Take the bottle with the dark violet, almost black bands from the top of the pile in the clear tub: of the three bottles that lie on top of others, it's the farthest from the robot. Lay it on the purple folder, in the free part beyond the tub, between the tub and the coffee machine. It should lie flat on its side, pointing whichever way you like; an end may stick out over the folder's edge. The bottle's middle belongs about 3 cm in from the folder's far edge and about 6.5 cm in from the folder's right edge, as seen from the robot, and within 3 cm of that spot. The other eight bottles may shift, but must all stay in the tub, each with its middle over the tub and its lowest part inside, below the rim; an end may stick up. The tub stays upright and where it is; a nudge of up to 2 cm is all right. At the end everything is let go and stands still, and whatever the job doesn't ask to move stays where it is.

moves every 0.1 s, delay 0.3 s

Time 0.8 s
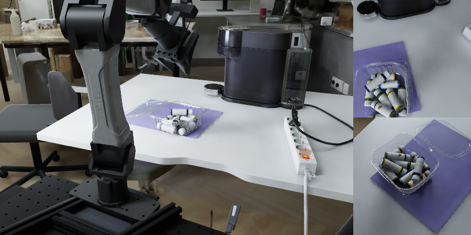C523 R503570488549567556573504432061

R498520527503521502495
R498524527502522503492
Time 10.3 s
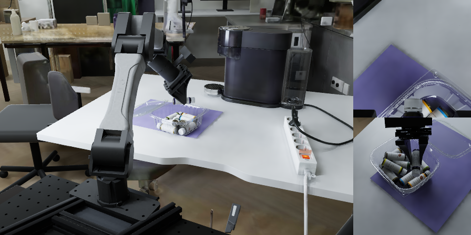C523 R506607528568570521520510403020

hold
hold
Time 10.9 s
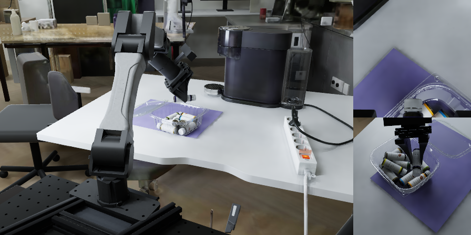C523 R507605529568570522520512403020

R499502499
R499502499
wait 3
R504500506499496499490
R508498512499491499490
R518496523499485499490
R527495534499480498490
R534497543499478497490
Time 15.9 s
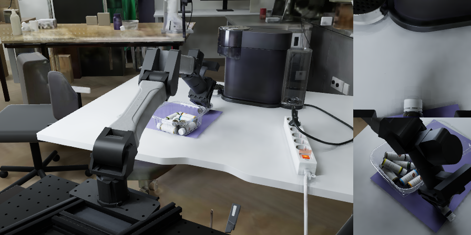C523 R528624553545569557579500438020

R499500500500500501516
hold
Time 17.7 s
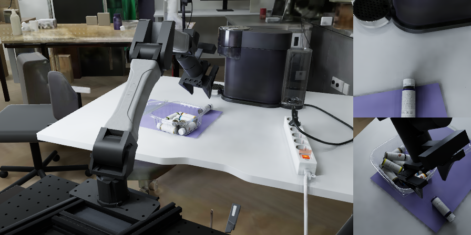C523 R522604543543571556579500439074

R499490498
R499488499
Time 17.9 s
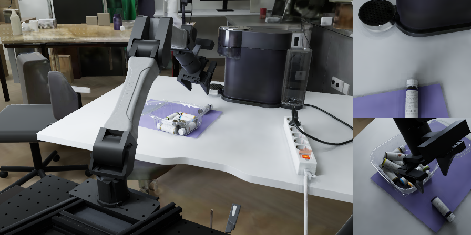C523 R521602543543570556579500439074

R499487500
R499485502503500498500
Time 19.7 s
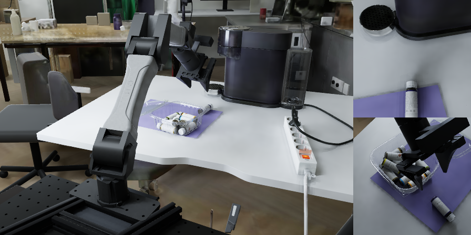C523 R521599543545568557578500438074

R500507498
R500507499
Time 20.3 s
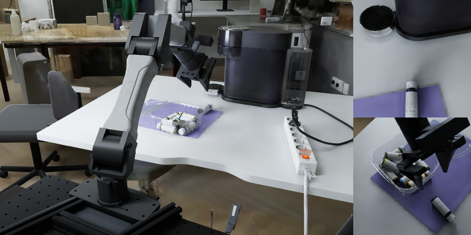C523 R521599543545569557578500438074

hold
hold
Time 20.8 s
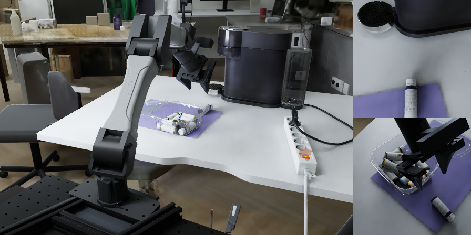C523 R521600542545570556578500438074

done
